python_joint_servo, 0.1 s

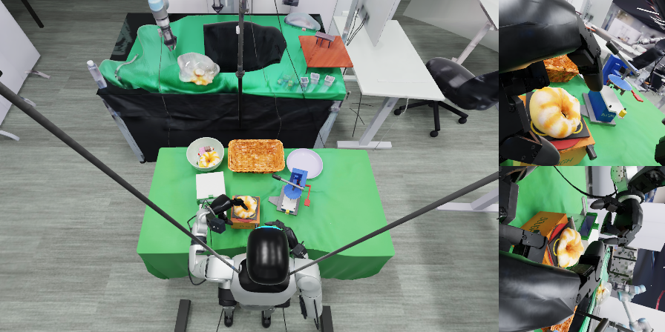R joints 24 -14 12 -14 7 -27 20, 157 -26 201, -14 99 1, 90 12 42, 98, tips -7 31 125, -7 142 125, -40 49 63. L joints -12 29 4 4 7 -36 -41, 246 94 200, -25 -68 -69, -55 68 -48, 76, tips -17 -43 124, -19 -131 123, -51 -47 58. Camera -164 47 1265, 53 1 -85, 3 -100 1
right.servo_j([0.426, -0.238, 0.214, -0.239, 0.124, -0.472, 0.355])
right.gripper.move(0.098)
right.move_thumb(-0.007, 0.031, 0.125)
right.move_index(-0.007, 0.142, 0.125)
right.move_middle(-0.040, 0.049, 0.063)
left.servo_j([-0.208, 0.500, 0.074, 0.077, 0.126, -0.631, -0.713])
left.gripper.move(0.076)
left.move_thumb(-0.017, -0.043, 0.124)
left.move_index(-0.019, -0.131, 0.123)
left.move_middle(-0.051, -0.047, 0.058)

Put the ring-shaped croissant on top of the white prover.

left.servo_j([-0.422, 0.546, 0.024, 0.182, 0.506, -0.913, -0.616])
left.gripper.move(0.061)
left.move_thumb(-0.016, -0.048, 0.124)
left.move_index(-0.018, -0.126, 0.123)
